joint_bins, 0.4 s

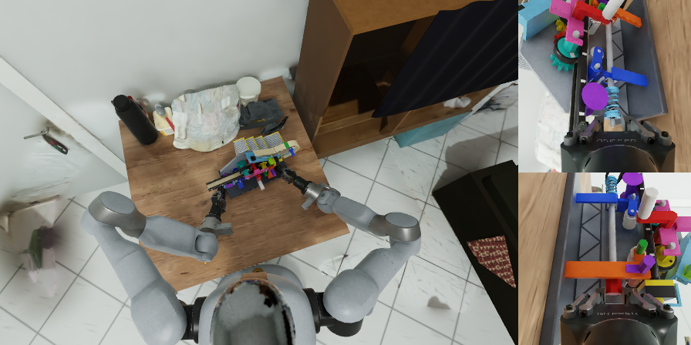R joints -14 41 -74 77 -30 6 47, 562 -107 84, 65 76 3, -4 -1 100, 24. L joints -22 -53 119 -124 -62 31 -72, 470 115 89, 87 -21 -44, -48 -16 -87, 27. Camera 78 -21 1264, 36 -2 -93, -8 -100 -1

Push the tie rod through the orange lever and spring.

128 128 128 128 128 128 128 0 126 124 131 129 124 124 126 0
